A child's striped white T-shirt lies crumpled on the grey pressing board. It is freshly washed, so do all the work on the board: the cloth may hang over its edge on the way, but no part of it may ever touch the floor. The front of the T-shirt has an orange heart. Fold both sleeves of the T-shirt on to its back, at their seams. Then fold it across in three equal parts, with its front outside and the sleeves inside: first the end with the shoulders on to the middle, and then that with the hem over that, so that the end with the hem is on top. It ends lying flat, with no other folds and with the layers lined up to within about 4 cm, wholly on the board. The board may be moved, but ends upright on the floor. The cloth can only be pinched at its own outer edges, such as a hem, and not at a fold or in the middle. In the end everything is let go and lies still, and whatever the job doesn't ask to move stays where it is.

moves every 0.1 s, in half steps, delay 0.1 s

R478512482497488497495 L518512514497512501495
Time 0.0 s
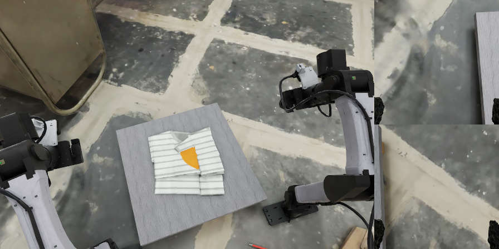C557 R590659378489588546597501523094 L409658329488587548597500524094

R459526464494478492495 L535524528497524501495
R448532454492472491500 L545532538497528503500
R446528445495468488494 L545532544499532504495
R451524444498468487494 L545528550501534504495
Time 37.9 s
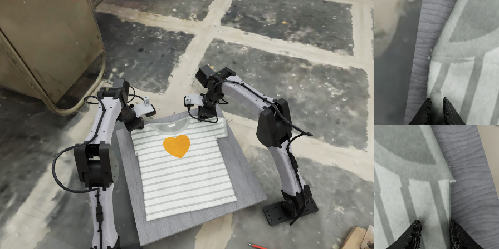C557 R514713400469595497505504600027 L453711388531594513545498411012

R492506510507500504475
R494506504506500502490
R497506503504500501490
R497506503504500501490
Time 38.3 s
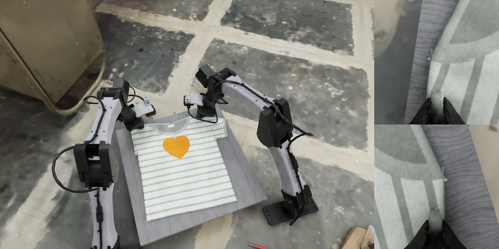C557 R513713401467594500505502600011 L453711388531594513545498411012

R498506499
R501506498
R501506496
R501506496
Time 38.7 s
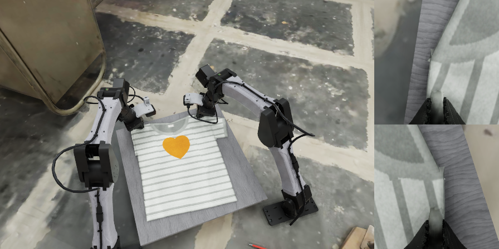C557 R512712402466594502505500600011 L453711388531594513545498411012

R504506495
R504506495
R506506496
R505506497
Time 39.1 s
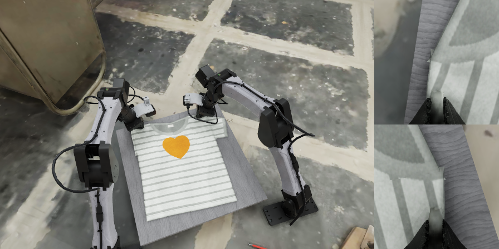C557 R512712402466594502505500600011 L453711388531594513545498411012

R505506497
R505506497
R505506497
R505506497
R505506497
R504480495506500500490 L501476498508500502490
R506454494515500501490 L502454494515498505490
R505416491528500505490 L502420492529498507490
R501378496541498509490 L502386492542498512490
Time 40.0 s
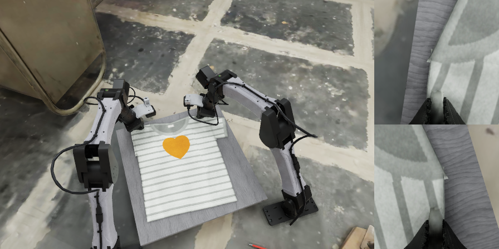C557 R513712401467594504504498600011 L453711387530594514545499411012

R499336497550498514490 L503360499555498513490
R492348512545498517490 L499388510545496510490
R491342516546498519490 L498394514543494510490
R496346513549498518490 L496396513544492512490
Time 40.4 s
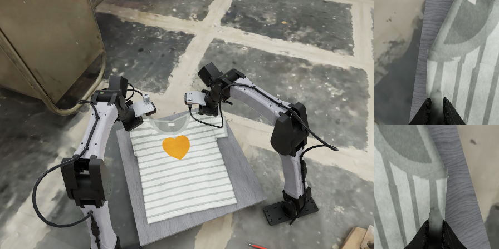C557 R514698397466592517503482598011 L454694384527591532543518412012

R497332510555496518490 L497384503548492515490
R495354509547496517490 L498394506541492511490
R497344510550496520490 L495378509547492511490
R498344512553496519490 L493376508549490512490
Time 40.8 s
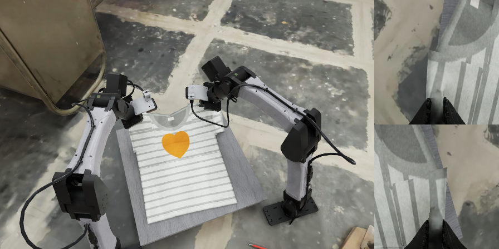C557 R514683397462587532501466594011 L455681382522586547542535416012

R499328510558496521490 L495362503555490513490
R497348510550496520490 L496384505545492510490
R499334508551496523490 L494372504549492510490
R503326509555496524490 L492368506551490512490
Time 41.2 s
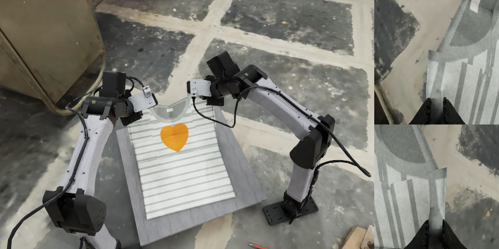C557 R514670396458578545500450587011 L456667381518577561540551424012

R501348511548498522490 L493392508543490510490
R500324506555496526490 L495372503549492512490
R500346506547498524490 L491396508541492509490
R500326506553494525490 L491378508547496511490
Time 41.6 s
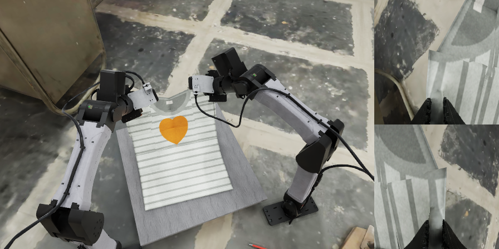C557 R514660396455571554499439579011 L457656379514569571539562432012

R502344507544496525490 L491396510541496509490
R503322505553492525490 L491372508549500512490
R503340503546494526490 L492384506543500510490
R506356502541496524490 L492396506538498506490
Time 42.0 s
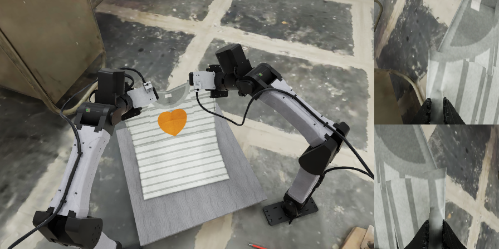C557 R514652397451564560497430572011 L457649379512562577534570438012

R506336500547490524490 L492372504545500510490
R507348498543492524490 L492382504542500507490
R507356498538494525490 L492392504538498506490
R509340497544490525490 L494370500546502508490
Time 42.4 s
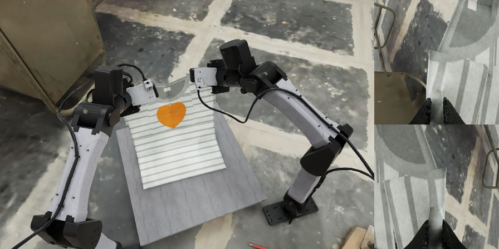C557 R513645397448557564495424564011 L457643380512557582530576443012

R509350497541492524490 L493382502542500507490
R509356497536494524490 L493390502539500504490
R510340495544490525490 L492372498546500508490
R511354493541492524490 L492384498542500507490
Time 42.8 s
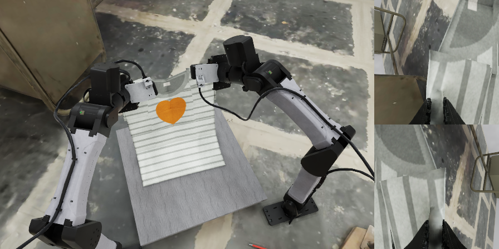C557 R513639398446552566493419558011 L457638380513551585525581447012

R511328493550486527490 L493354496553502513490
R510344489544488527490 L492368493548500509490
R513354487538490527490 L492382493542498505490
R515334492546488527490 L489366494548500509490
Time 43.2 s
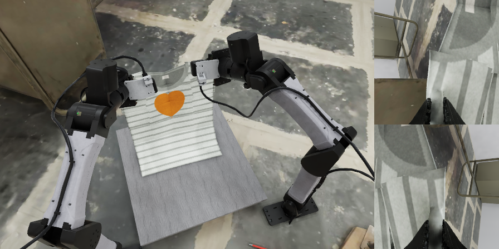C557 R512632398442545568491413549011 L458630380514544589519587454012

R516344490542490526490 L489378496542498505490
R515354492538492527490 L490386497539498504490
R512346495544488525490 L489374501544500508490
R505352523548488526490 L481380527549498510490
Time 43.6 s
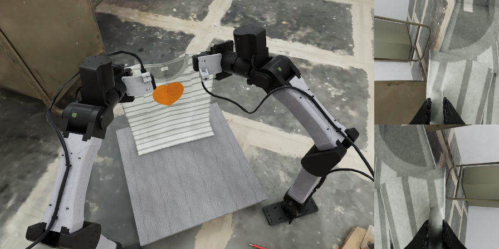C557 R512624398439537570492409541011 L457622380514536592515591462012

R497348549555490531490 L474382555556498510490
R490376556550492529490 L474408567551498506490
R484398556544492525490 L473426575546498507490
R485400546544492527490 L480428567545500504490
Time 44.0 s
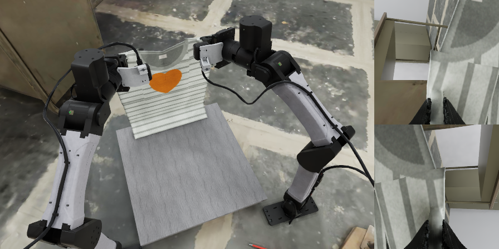C557 R511616406436523573496404527011 L454614386513522597510597476012

R492390537544492527490 L484428556543502503490
R499384529541494528490 L487430546541502503490
R503388522538494525490 L487436540537500502490
R505392516536494524490 L489442534534500500490
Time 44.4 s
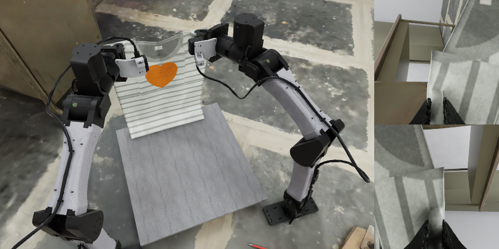C557 R507615414434515574499402519011 L452610394513512598508599487012

R507396511534494524490 L490448530529500501490
R512400502531496521490 L491454522525500500490
R512402502529496520490 L491454522523500499490
R511402504529496520490 L489452522523500499490
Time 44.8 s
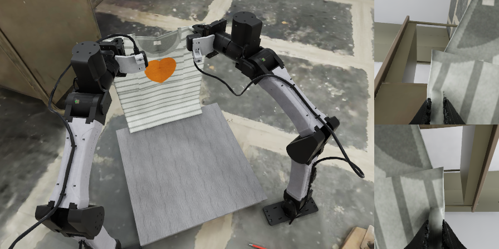C557 R506613417433509574501401514011 L452609397513507599507599492012

R513402506529496520490 L488452523525498500490
R513408506527496519490 L487448521525498500490
R515410501525496519490 L489442513525498500490
R514410494525496519490 L489442507525500500490
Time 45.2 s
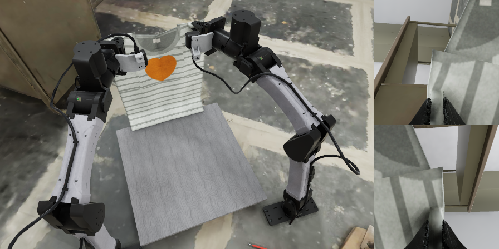C557 R505612419433506574503401511011 L451610400513506599506600493012

R518410491524496518490 L491440503523500499490
R518410489524496518490 L491444503523498499490
R518414489522496516490 L493446502521498499490
R518412489524496516490 L492448504521498499490
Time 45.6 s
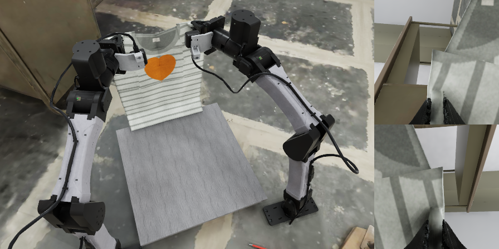C557 R505611420433505574503401510011 L451609401514504599506600495012

R516422490520496515490 L493452502520498498490
R509446492515498511490 L493464502515498499490
R504472493508498507490 L496480501509500499490
R501490496 L497490501
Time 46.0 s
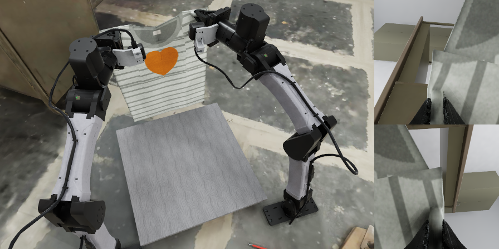C557 R507601419432494573510400501011 L450603401513496599507600503012

hold
R502504501
R502506501 L502504501
R502506501 L503504499
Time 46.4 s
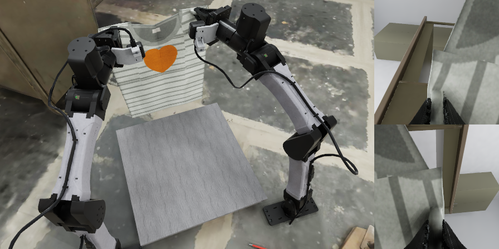C557 R506600419432492573511401499011 L450602401513494599507600505012

R502506501 L503504499
R502506501 L500504500
R502506501 L500504500
R502504501
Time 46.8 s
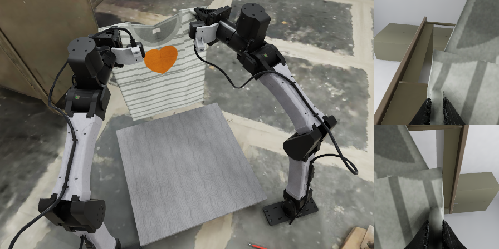C557 R506600419432492573511401499011 L450602401513494599507600505012

hold
hold
hold
hold
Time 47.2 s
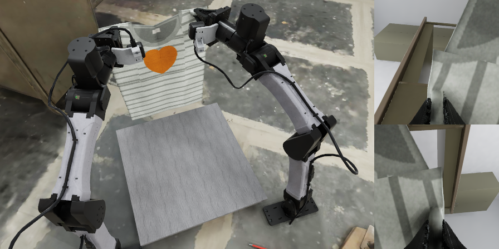C557 R506601419432493573510401500011 L450602401513494599507600505012

hold
hold
hold
hold
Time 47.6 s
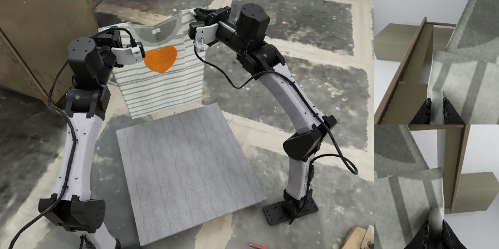C557 R506601419432493573510401500011 L450602401513494599507600505012

hold
hold
hold
hold
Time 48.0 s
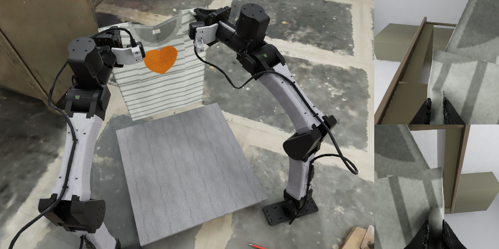C557 R506601419432493573510401500011 L450602401513494599507600505012

hold
hold
hold
R501496498
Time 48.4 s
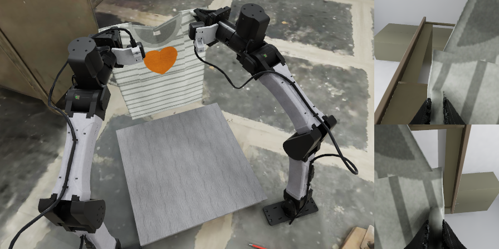C557 R506601419432493573510401500011 L450603401513495599507600504012

R501496498
R501496498
R501496498
R501496498
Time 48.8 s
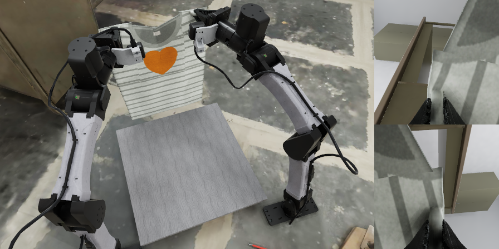C557 R506601419432493573510401500011 L450603401513495599507600504012

R501496498
R501496498
R501496496
R501496498
R501496498
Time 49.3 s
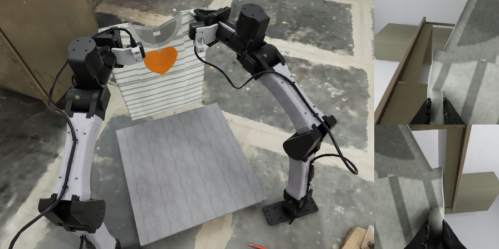C557 R506601419432493573510401500011 L450603401513495599507600504012

R501496498
R501496498
R501496498
R501496498
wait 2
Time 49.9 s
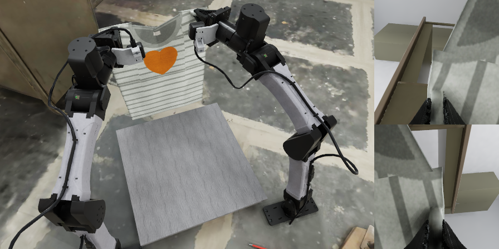C557 R506601419432493573510401500011 L450603401513495599507600504012

hold
hold
hold
hold
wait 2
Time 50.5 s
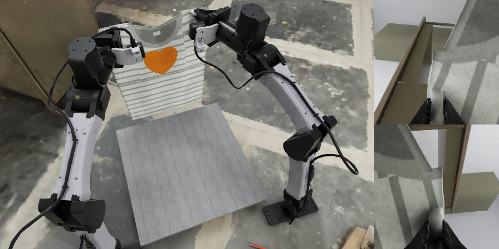C557 R506601419432493573510401500011 L450603401513495599507600504012

hold
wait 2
R501526496498500499490 L501528496496500499490
R502554494494500498490 L502556494494500500490
R510560470491500495490 L511558466492500499490
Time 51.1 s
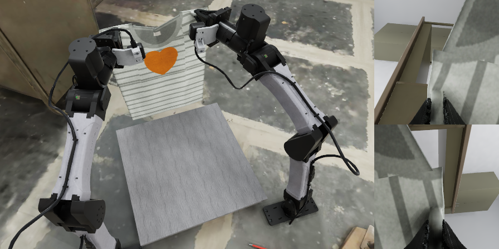C557 R507603418432494573510400501011 L450607402513498599507600501012

R513546447492500498490 L518524430497498497490
R516524438496500501490 L521474408506498496490
R518506426497502501490 L526446393512498495490
R515504421496502501490 L524454392508496494490
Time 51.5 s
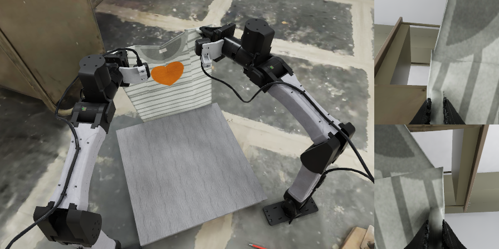C557 R511611410431502573506400508011 L453618396515508599507599491012

R514516425492502498490 L520482399499494496490
R516540430489504496490 L519510409492492498490
R517562434484504491490 L518530413488492498490
R513576441482504490490 L514540416488492498490
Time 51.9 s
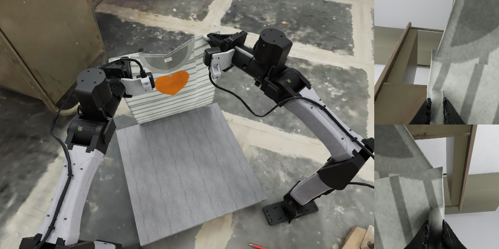C557 R516607395431499572508401507011 L458614380517505598509599493012

R510588449481504488490 L510550423488492498490
R508598454481504488490 L506556428488490498490
R507606458482506486490 L505562434489490501490
R508608456482506486490 L505566434489490501490
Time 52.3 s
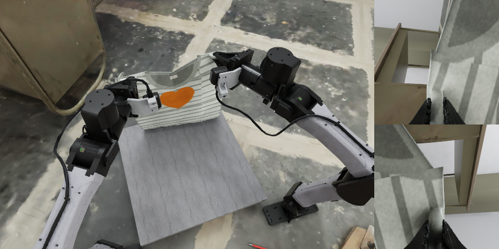C557 R519615384430505572506401513011 L462622369517512598509599486012

R508606454483506486490 L505566434489490501490
R510602455483506488490 L502562435490490499490
R512600456485506489490 L502560435492490499490
R512600456487506489490 L502564435492490499490
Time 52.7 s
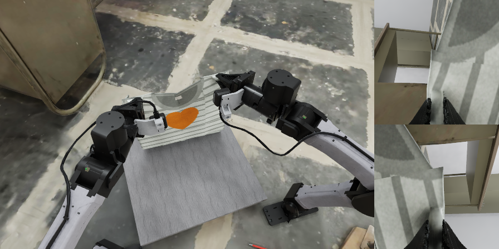C557 R522627375431512571502402519011 L466633359517518597509598480012

R512600458487506487490 L501564437492490499490
R510598455487506487490 L501564437492490499490
R512594456487506487490 L499566439492488499490
R512598456487508487490 L499566439489488501490
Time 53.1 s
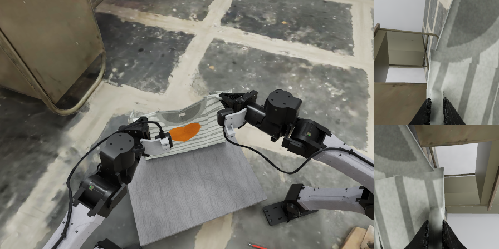C557 R525637366431517570499403523011 L469643349517523596509597476012

R517600455485508487490 L496568440489488501490
R517606455484508484490 L496570440489486501490
R518606457485510482490 L494574439489486503490
R519608456485510482490 L494574439489486503490
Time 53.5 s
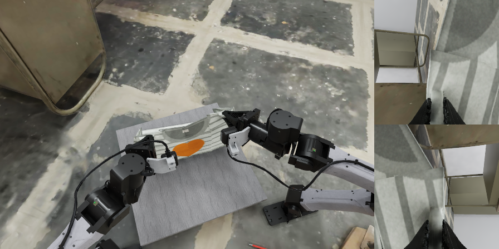C557 R527647356431521569498404527011 L473653340518528594509595470012

R519610454485510482490 L489572442489484501490
R521610456485512482490 L489572444489484501490
R525608456486514485490 L487572443490482499490
R527608456485516487490 L488574441493480496490
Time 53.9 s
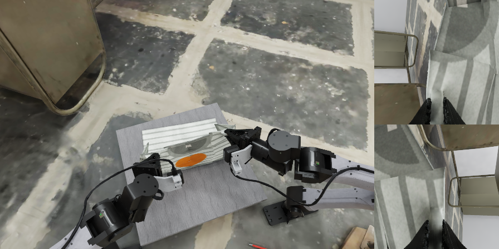C557 R529658346431527567496406533011 L476664330518534592510593464012

R529608457485516489490 L487572443493480496490
R528606459485518489490 L485572443494478494490
R528604459485520489490 L484570446494476494490
R530602459487520489490 L485572449496474494490
